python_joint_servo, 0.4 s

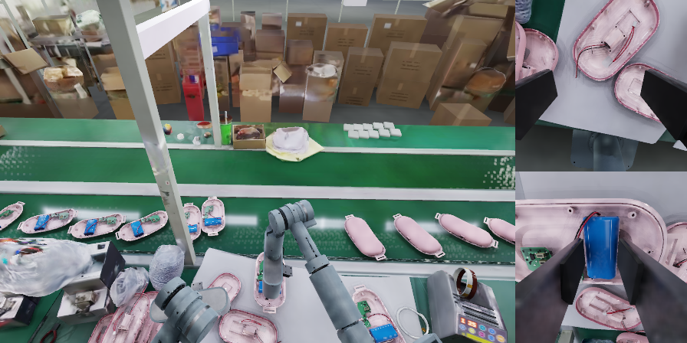R joints 157 -108 -107 -57 0 103 118, 560 -42 69, 1 1 -100, -100 6 -1, 34. L joints -110 -106 140 -112 26 111 -47, 471 139 101, 25 0 -97, 15 -99 4, 88. Base. Camera 215 -1 808, 76 0 -64, 0 -100 0
right.servo_j([2.747, -1.880, -1.859, -0.992, -0.004, 1.806, 2.053])
right.gripper.move(0.034)
left.servo_j([-1.916, -1.858, 2.443, -1.956, 0.451, 1.929, -0.812])
left.gripper.move(0.088)
base.move(0.000, 0.000, 0.000)

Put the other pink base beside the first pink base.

right.servo_j([2.565, -1.748, -1.843, -1.310, 0.028, 1.920, 1.825])
right.gripper.move(0.028)
